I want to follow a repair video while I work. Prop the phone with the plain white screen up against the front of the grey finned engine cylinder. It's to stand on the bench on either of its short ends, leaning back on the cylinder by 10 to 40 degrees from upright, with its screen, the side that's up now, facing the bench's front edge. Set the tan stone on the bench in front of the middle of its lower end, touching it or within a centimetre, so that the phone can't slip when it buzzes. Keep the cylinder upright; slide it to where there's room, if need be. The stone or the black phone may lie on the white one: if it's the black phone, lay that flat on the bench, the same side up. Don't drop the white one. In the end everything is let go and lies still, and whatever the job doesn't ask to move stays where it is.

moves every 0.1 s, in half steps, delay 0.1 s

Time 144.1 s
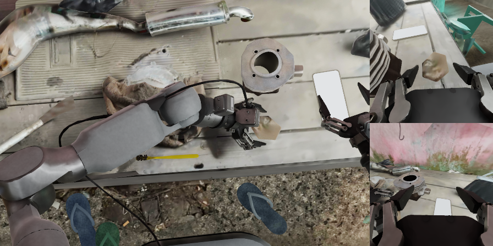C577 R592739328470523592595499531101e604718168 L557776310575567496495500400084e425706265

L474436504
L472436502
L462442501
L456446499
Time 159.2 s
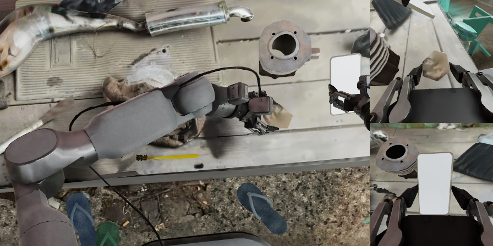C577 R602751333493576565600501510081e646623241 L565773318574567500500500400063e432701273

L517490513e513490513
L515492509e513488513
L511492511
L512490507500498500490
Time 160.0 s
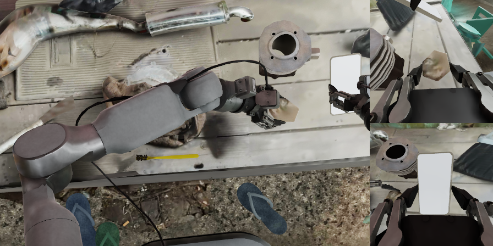C577 R602751333493576565600501510081e646623241 L569772321574567502503500400063e436700276

L506490500
L506492500
L506492500
L506492500
L504490500
L504490500
L504492500
L504494498
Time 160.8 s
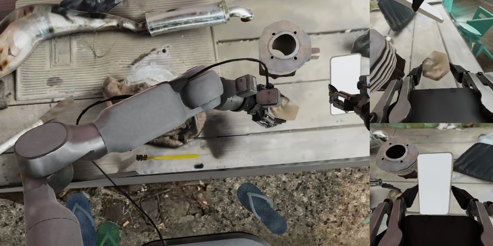C577 R602751333493576565600501510081e646623241 L569772322574567502503500400063e436700276

L504494498
L504494500
L502496500
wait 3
L500508500
L498516502
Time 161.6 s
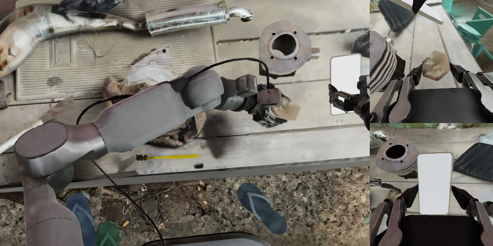C577 R602751333493576565600501510081e646623241 L570771322574567502503500400063e436700276

L496528502
L494538500
L496532498
L496522498
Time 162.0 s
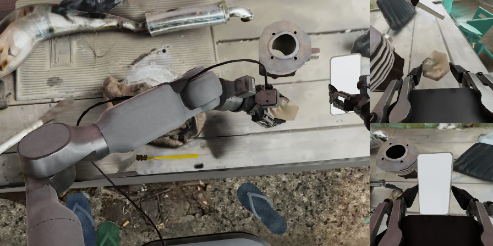C577 R602751333493576565600501510081e646623241 L569775322575566502503500400063e437701276

L498510498500500500522
L498506498500500500522
L498506498500500502519
L498508500500500502506
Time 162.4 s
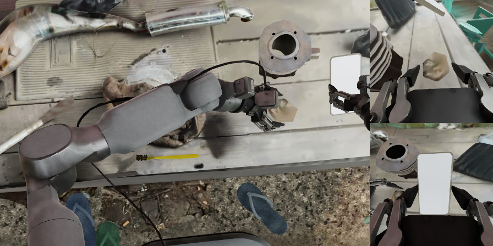C577 R602751333493576565600501510081e646623241 L569776322575566502503500400081e437701275

L498508498
L496508500
L496508500
L492498499
L488488499
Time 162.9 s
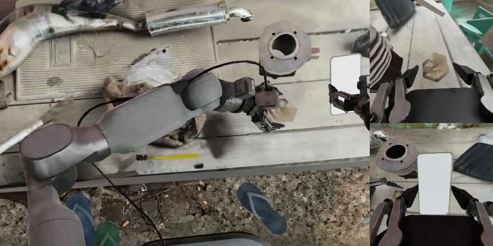C577 R602751333493576565600501510081e646623241 L570776322575566502502500400084e437701275

L480466500
L474450500
L466442499
L462440497
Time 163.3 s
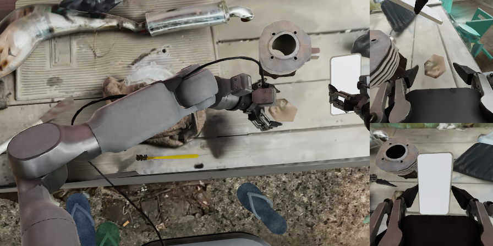C577 R602751333493576565600501510081e646623241 L566769322575567502503500400084e432698275

L452448496
L448452494
L440458493500500500507e443458490
L440458491500500500507e443454490
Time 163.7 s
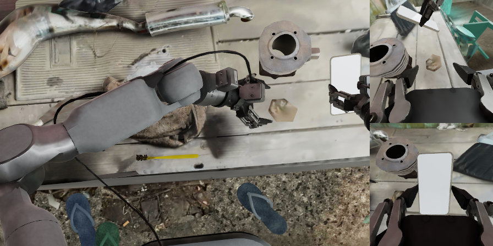C577 R602751333493576565600501510081e646623241 L557758321575566502503500400085e422692273

L436462493502500502508
L439462489
L440462491500500502505
L440460493
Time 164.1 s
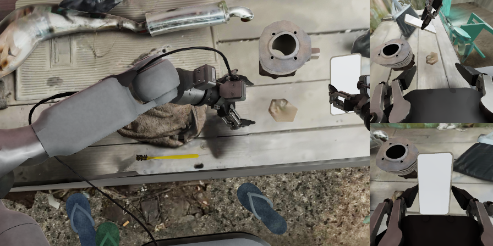C577 R602751333493576565600501510081e646623241 L545749319575566502502500400093e412685270

L440460493500498502505
L440460493e454454476
L454468494e465458483
L462480497
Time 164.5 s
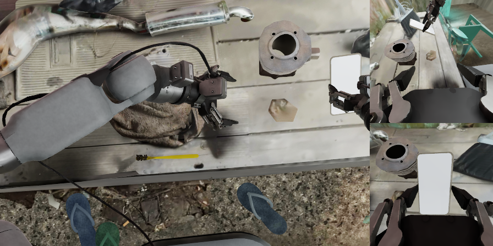C577 R602751333493576565600501510081e646623241 L534740318575566502503500400098e403678265

L480496494
L490502497
L496504498
L496506500
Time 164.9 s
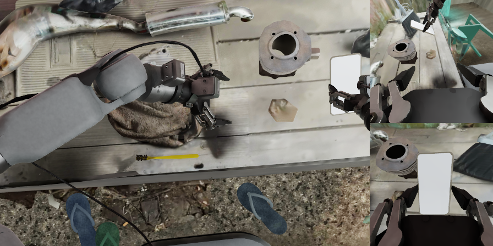C577 R602751333493576565600501510081e646624241 L531738317575566502503500400098e400675264

L496506502
L496506502
L496504500
L496504500
L496504502
L498504500
L498504500
L498504500
L498504500
R502500500e502502498 L498504500
R510500503504500498490e507512490 L498504502
R517502507510500497490e516526481
R525504508514502495490e522542472
R525504508516504495490e527554462
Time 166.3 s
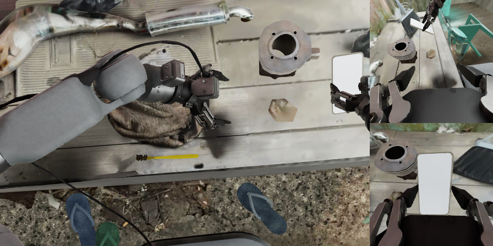C577 R604751334494573569599498511081e648627238 L531739317574567502503500400098e400675264

R521504510520504496490e527566456
R515504511524504496490e526578454
R505504508526504498490e522588452
R491502507528502500490e516596451
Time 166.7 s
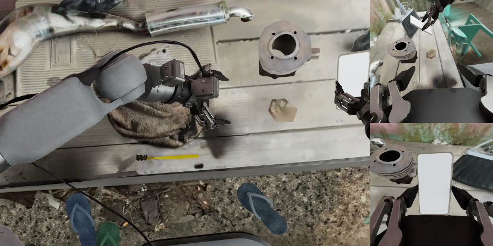C577 R607751336498561579599493508081e653641230 L530739318574567502503500400098e400675264

R475500508530502500490e510604453
R459494507532502502490e501612458
R441486505532502506490e493614463
R434482503531502508490e484610469
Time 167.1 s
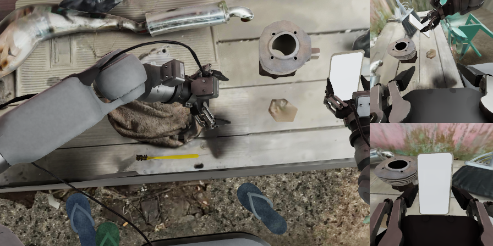C577 R600750338498541591599491506081e654663221 L530739318574567502503500400098e400675264

R422478502531500508490e478608476
R414468501531498510490e471602482
R414462499529498512490e467592487
R418458496527498512490e466582493
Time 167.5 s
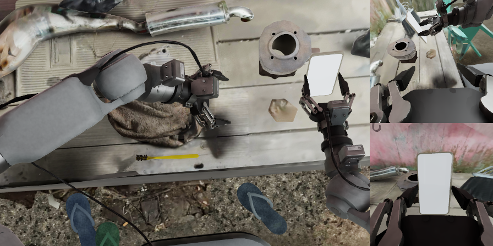C577 R584744338495518598600496506081e649684216 L531739318574567502503500400098e400675264

R424458494525498510490e466570497
R436464495519498510490e470558500
R454474496513500509490e476542500
R474482498510500505490e486524501
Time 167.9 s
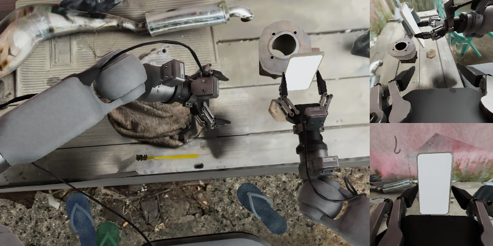C577 R569736337493502600600502507081e644697215 L531739318574567502503500400098e400675264

R488494499e494510502
hold
hold
hold
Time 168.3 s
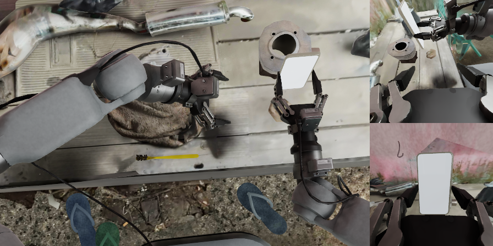C577 R567734337493499600600503507081e642700215 L531739318574567502503500400098e400675264

hold
R500508500
R500518500
R500542500
R500560500
R502572502
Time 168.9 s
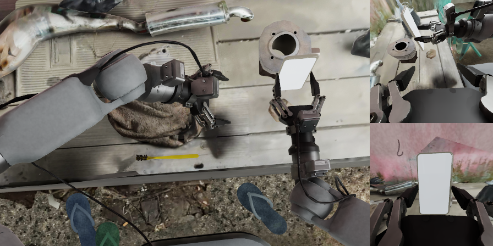C577 R567739337493498600600503507081e640702215 L531739318574567502503500400098e400675264

R502572504496500500490
R501566508490500499490e477528488
R501562508486500499490e483522489
R506548504486502497490
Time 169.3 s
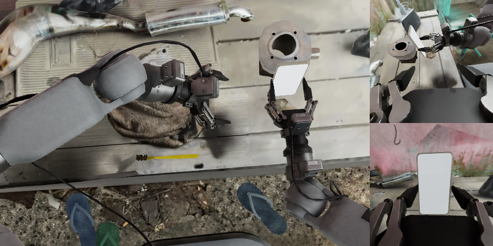C577 R566752338492502600600504507081e636708214 L531739318574567502503500400098e400675264

R504542500486502497490
R500528498486500499490
R498520498486498499490
R498508500490498499490
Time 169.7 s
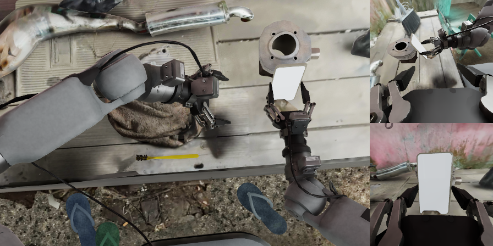C577 R567760338494513599600503506081e635709214 L531739318574567502503500400098e400675264

R498504500
R498502498498500500520
R498502498498500500520
R498502498498500500518
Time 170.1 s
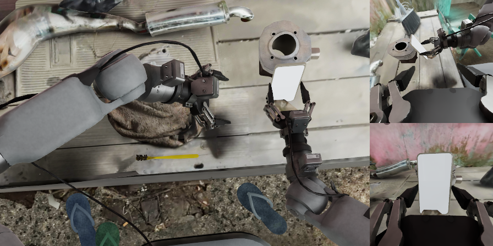C577 R567761338493515599600503506088e636708214 L531739318574567502503500400098e400675264

R500504498498500500506
R502504498
R502504498
R502504500
R503504490
R504502480
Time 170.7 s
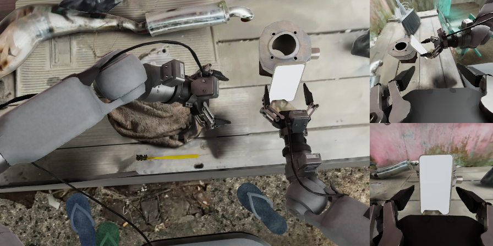C577 R567760338493516599600503506100e636707214 L531739318574567502503500400098e400675264

R505492462
R504484448
R500468446
R500458448
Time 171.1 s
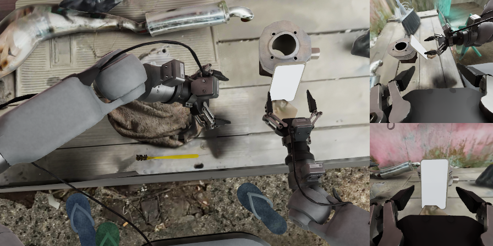C577 R568757331494515599600503506100e639703212 L531739318574567502503500400098e400675264

R500452454
R499456456e523458482
R499468466e515468483
R500482474
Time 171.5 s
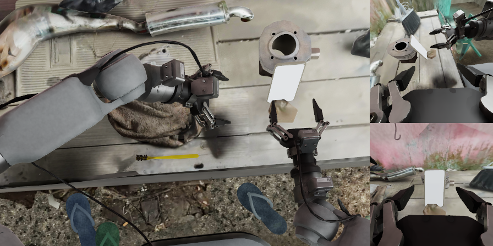C577 R568747323493515599600503506100e644696209 L531739318574567502503500400098e400675264

R501494486
R500502494
R502506496
R502506496
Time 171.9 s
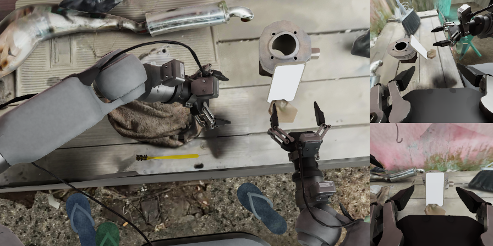C577 R568745321493515599600503506100e645693208 L531739318574567502503500400098e400675264

R502506496
R502506496
R502506496
R502506496
R502506498
R500504498
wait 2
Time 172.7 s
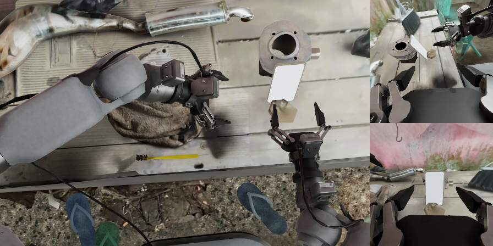C577 R568745321493516598600503506100e645693208 L531739318574567502503500400098e400675264

hold
hold
hold
hold
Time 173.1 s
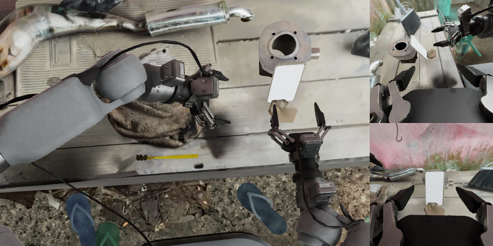C577 R568746321493516598600503506100e645693208 L531739318574567502503500400098e400675264

hold
hold
hold
hold
